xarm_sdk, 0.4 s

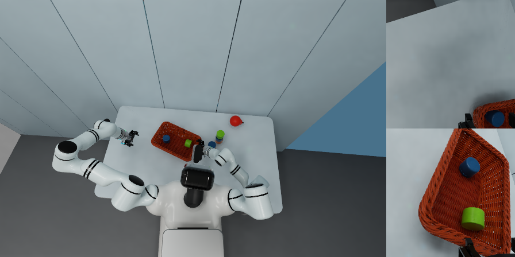R 372 -12 132, 48 39 -79, 87 -9 48, 61. L 350 369 233, 27 -13 -96, 86 -41 30, 61. Camera -123 7 1336, 46 1 -89, 6 -100 2
right.set_servo_cartesian([371.5, -12.3, 132.5, 148.7, -22.6, 97.0])
right.set_gripper_position(838)
left.set_servo_cartesian([350.2, 369.3, 233.4, 162.8, -0.2, 64.4])
left.set_gripper_position(832)

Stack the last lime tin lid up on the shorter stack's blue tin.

right.set_servo_cartesian([371.8, -4.8, 132.8, 153.1, -30.3, 87.7])
right.set_gripper_position(850)
left.set_servo_cartesian([350.4, 369.4, 233.5, 162.8, -0.2, 64.4])
left.set_gripper_position(850)
